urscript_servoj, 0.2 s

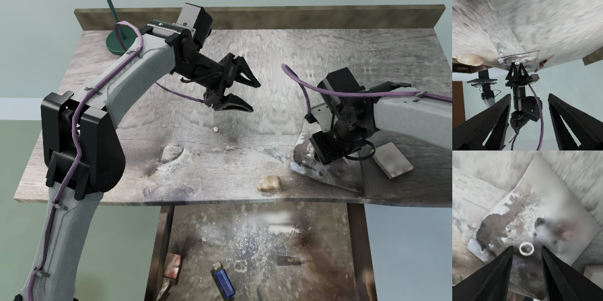R joints 26 122 85 -41 0 0, 397 -158 19, 18 8 -98, 44 -90 0, 41. L joints -21 146 136 -58 54 -102, 469 22 138, -9 -83 -55, 95 -24 22, 56. Camera 19 29 672, 50 7 -86, 5 -100 -5
servoj([0.4479, 2.1377, 1.4864, -0.7229, 0.0004, -0.0031]) # right
rq_move(139) # right
servoj([-0.3695, 2.5548, 2.3821, -1.0151, 0.9433, -1.7741]) # left
rq_move(96) # left

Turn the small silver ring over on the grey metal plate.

servoj([0.4464, 2.0983, 1.5080, -0.7665, -0.0030, -0.0040]) # right
rq_move(135) # right
rq_move(94) # left
